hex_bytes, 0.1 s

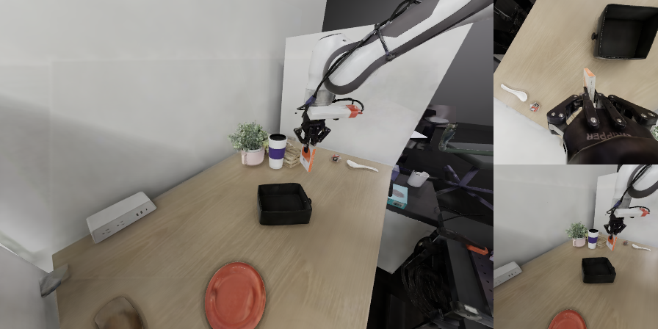R 231 292 563, 0 100 -1, -100 0 -6, 14. Camera 463, -2 53 85, 100 4 0

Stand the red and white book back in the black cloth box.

8898767F0800800800FFD
